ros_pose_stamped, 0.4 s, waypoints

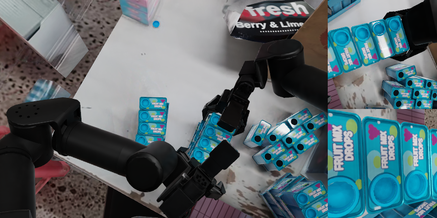R 336 -117 112, -47 18 -86, 36 93 0, 88. L 204 -68 222, 32 -25 -91, -62 -78 0, 107. Camera 176 30 1057, 20 2 -98, 12 -99 0
right_pose: {position: {x: 0.3362, y: -0.1167, z: 0.1121}, orientation: {x: -0.178, y: -0.948, z: -0.047, w: 0.259}}
right_gripper: {position: 0.0876}
left_pose: {position: {x: 0.2043, y: -0.0679, z: 0.2223}, orientation: {x: 0.923, y: -0.323, z: 0.197, w: 0.069}}
left_gripper: {position: 0.1066}

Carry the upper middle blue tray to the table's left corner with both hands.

right_pose: {position: {x: 0.3556, y: -0.1511, z: 0.1136}, orientation: {x: -0.249, y: -0.933, z: -0.066, w: 0.253}}
right_gripper: {position: 0.0722}
